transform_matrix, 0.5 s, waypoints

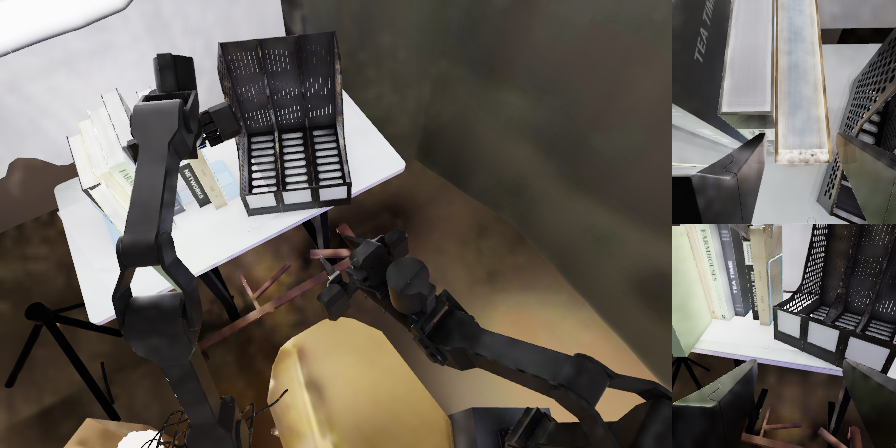R 307 65 163, 70 67 -25, 69 -72 -1, 57. L 508 348 221, 54 32 -78, 51 -86 0, 46. Camera 1 49 798, 49 3 -87, 1 -100 -2
right matrix: 0.183 0.692 0.698 0.307 0.165 -0.722 0.672 0.065 0.969 -0.008 -0.247 0.163; gripper: 0.057
left matrix: 0.671 0.511 0.538 0.508 0.397 -0.860 0.322 0.348 0.627 -0.003 -0.779 0.221; gripper: 0.046

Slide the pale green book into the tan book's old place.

right matrix: 0.184 0.692 0.698 0.307 0.165 -0.722 0.672 0.065 0.969 -0.008 -0.247 0.163; gripper: 0.056
left matrix: 0.663 0.528 0.531 0.456 0.410 -0.849 0.332 0.331 0.626 -0.002 -0.780 0.256
